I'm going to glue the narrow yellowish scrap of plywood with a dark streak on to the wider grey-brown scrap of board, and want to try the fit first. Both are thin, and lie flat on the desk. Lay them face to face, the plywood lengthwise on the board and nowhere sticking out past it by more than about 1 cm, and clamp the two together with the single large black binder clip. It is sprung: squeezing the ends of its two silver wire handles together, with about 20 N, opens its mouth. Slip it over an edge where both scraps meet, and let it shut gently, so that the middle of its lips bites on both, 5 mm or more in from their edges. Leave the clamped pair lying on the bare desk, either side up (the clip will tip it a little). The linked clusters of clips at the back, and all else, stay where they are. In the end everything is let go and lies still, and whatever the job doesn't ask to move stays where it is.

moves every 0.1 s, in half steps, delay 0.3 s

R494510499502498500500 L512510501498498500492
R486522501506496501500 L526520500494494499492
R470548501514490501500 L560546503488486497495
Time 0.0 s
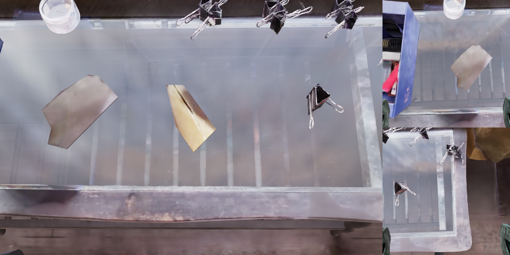C571 R584643319497587549600503500099 L406640323504586550600499494098

R453560504526484502500 L586564502484478495500
R441568509534478503500 L612586504479468492500
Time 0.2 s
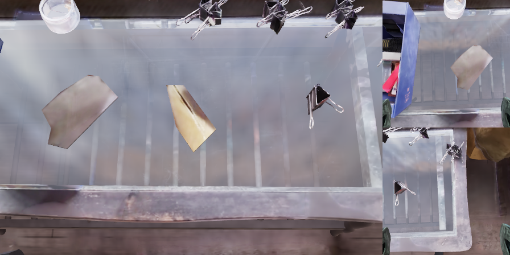C571 R584644319497588548600504500099 L407640324504587550600499494093

R436566520542476504500 L622594505477458492500
R433568532548474506500 L623600511476450494500
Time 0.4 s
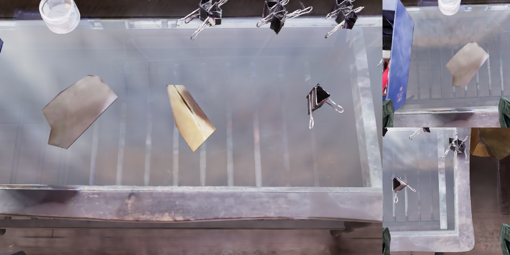C571 R581651317496588548600504502099 L413644324504589546600498494090

R428572536549474509500 L619606513474446496500
R426572537551474509500 L615602512476444496500
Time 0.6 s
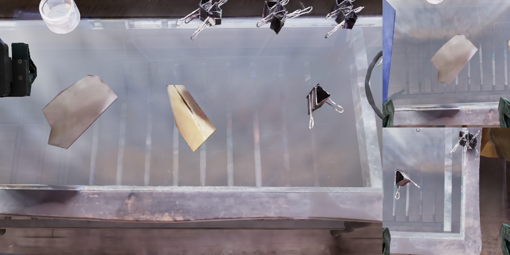C571 R577659315493586551600504508099 L425651323505591541600496496090

R424568539553474509500 L615600512478444494500
R426562541553474509500 L618598509476448494500
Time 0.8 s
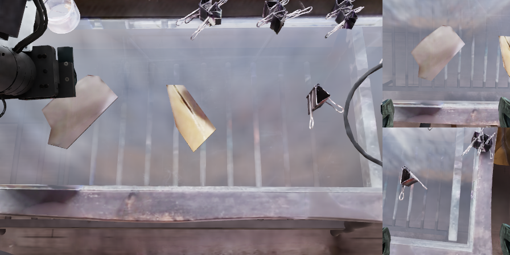C571 R572668314488582556599504515099 L436660324503594533600495503090

R428558544553476511500 L622596509476450494500
R440548545549480510500 L627590512479452492500
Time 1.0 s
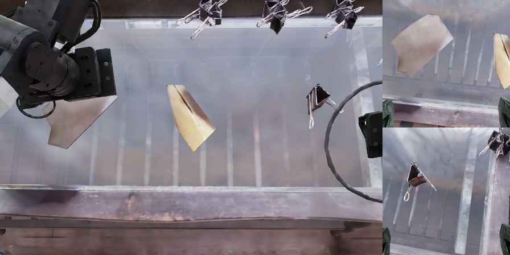C571 R567676314484578560598504520099 L445666324501596528599495511090

R450538546545484510500 L634588508477452492500
R463524549537490509500 L624594501477456492500
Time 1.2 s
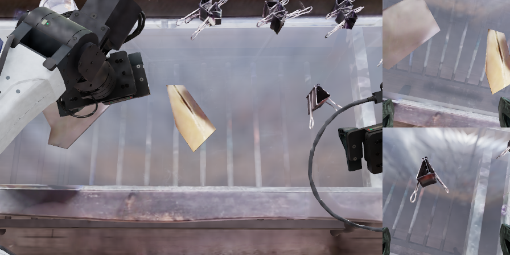C571 R562686314479573565596503528099 L455676324499598521598496521090

R471518550533494507500 L617600499477458492500
R480506544528498507500 L579596491480468494500
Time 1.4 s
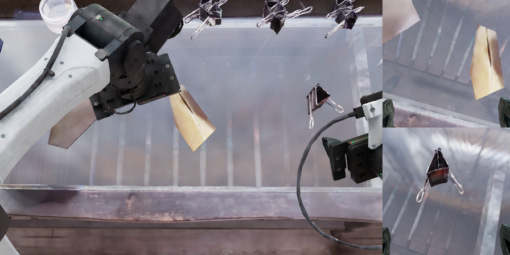C571 R556697315473568569594502535099 L468686326498599514594497533090

R484494539526498506500 L551586491484476497500
R489472535524500506500 L523560492490484499500
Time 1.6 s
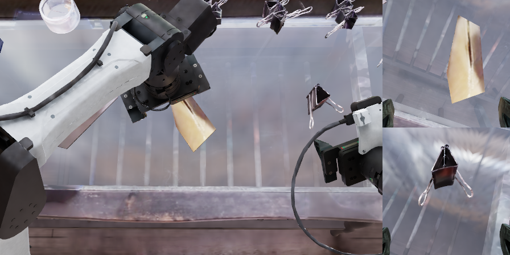C571 R554702316471564571593501537099 L479694327499600509591497542090

R491468529520500506500 L509544493492488499500
R492474519516500503500 L499530488494494501500
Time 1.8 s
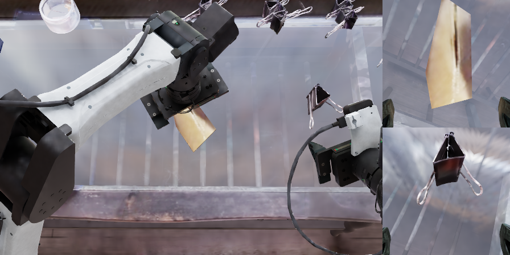C571 R553707317470564571593501538099 L486703327500600504588498548090

R493480513510500503500 L493524483491496505500
R495486510508500503500 L490520481491496507500
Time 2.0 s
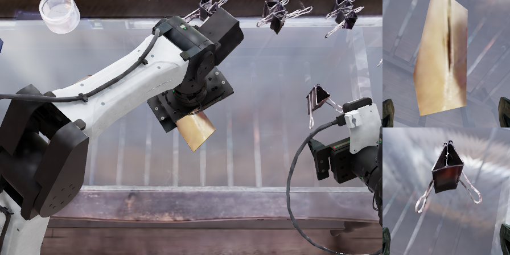C571 R553707319470561573593501538099 L488706327501600503586497550090

R495488508506500503500 L490516481491498507500
R495490506506500503500 L490516481491498507500
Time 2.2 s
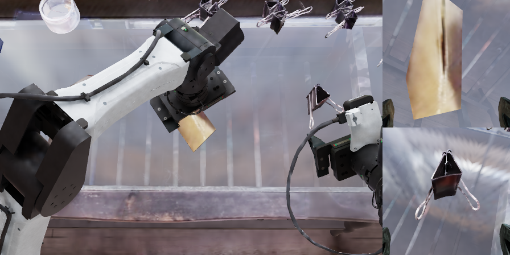C571 R552705320469558575593500538099 L489708328503600504585495552090

R496494504 L488516481491498507500
R498496502 L488516481491498507500
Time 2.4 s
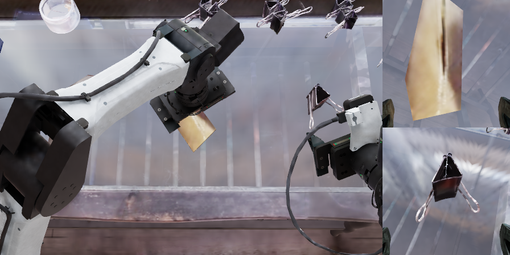C571 R552704321469557576593500538099 L489708328503600504585495552090

L489512483491500507500
L491506487493500505500
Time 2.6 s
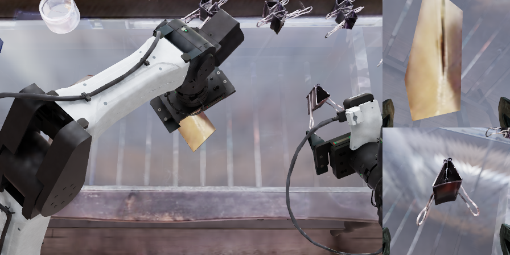C571 R552704321469556577593500538099 L489708328503600504585495552090

L495500491
L498496498
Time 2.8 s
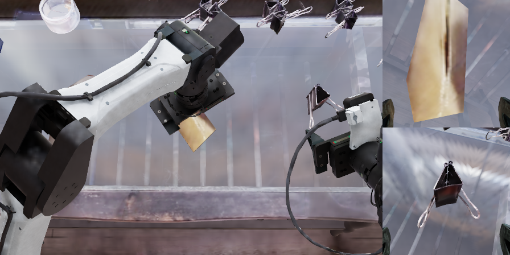C571 R552703322469555577593500538099 L489709328502600503585496553090

L500494500
L502494502
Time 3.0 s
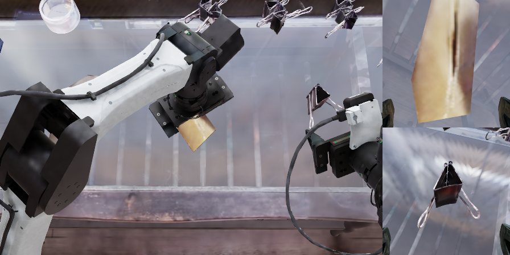C571 R552703322469555577593500538099 L488710326500600500585500553090

L504494502
L504496502
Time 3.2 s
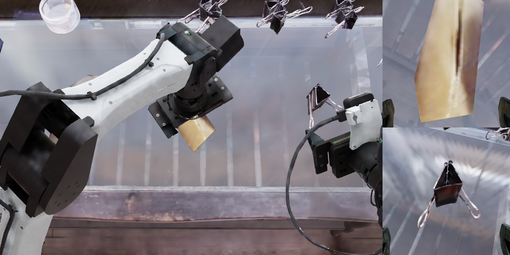C571 R552703322469555577593500538099 L487710326500600500585501553090

L504496504
L504496504
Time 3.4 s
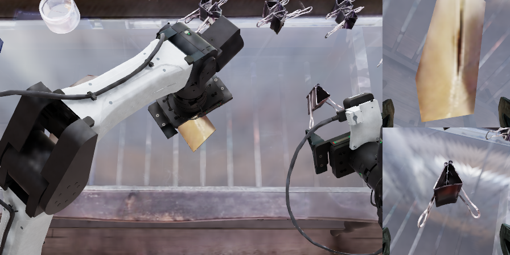C571 R552703322469555577593500538099 L487710325499600500585501553090

L502496504
L502496504
L504496504
L504496504
L502496504
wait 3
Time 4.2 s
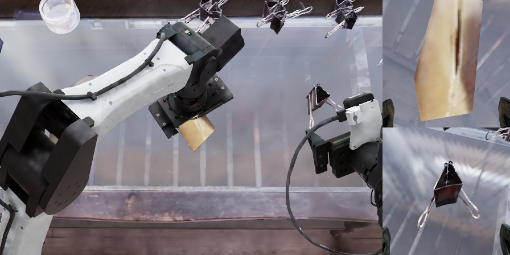C571 R552703322468555577593500538099 L487710326500600500585500553090

R500504500 L500502500
R500506504 L500506498
R497514510500498500493 L502516496
R497518516500496500493 L503528492
R494520524 L501536490
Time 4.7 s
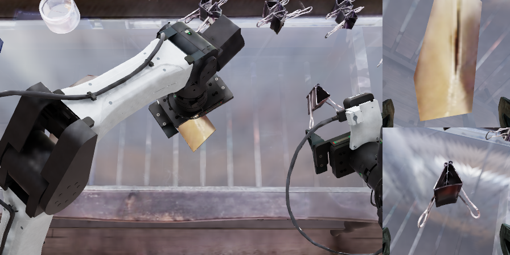C571 R552703322469555577593500538099 L488710326500600500585500553090

R491518529506494501500 L501542486
R489514533508492501500 L503540490
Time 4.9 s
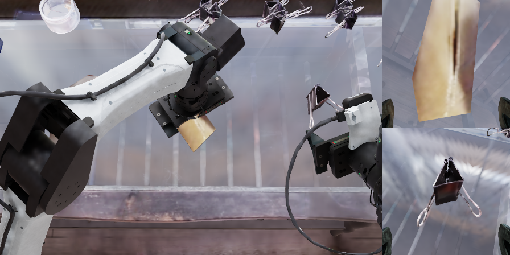C571 R552705322469557576593501538094 L488710326500600501585499553090

R489510537510492501500 L503540494
R488502539514492503500 L500540496
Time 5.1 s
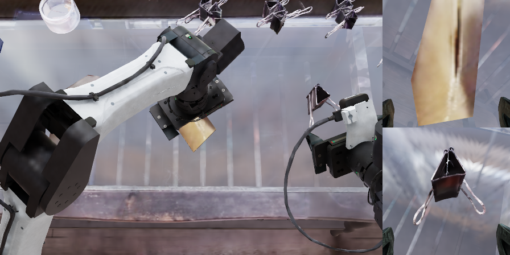C571 R551709322469559574593501538093 L488712325500600500585500553090

R488496541514492503500 L498544496
R490488539516492503500 L497542494498498502460
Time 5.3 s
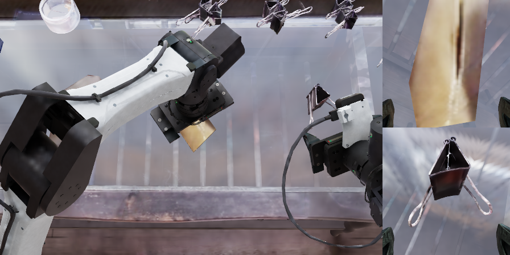C571 R551712323468561573592502539093 L488714325501600501585499553090

R493482537516494503500 L495538491498498502460
R493476533514496501500 L495530491498500502478
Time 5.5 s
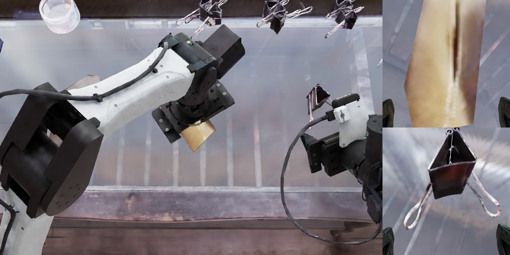C571 R551714324468561572592502540093 L489715325501600502585498553090

R495478528512496501500 L497526492496500502490
R496480524510496501500 L497526492496500502490
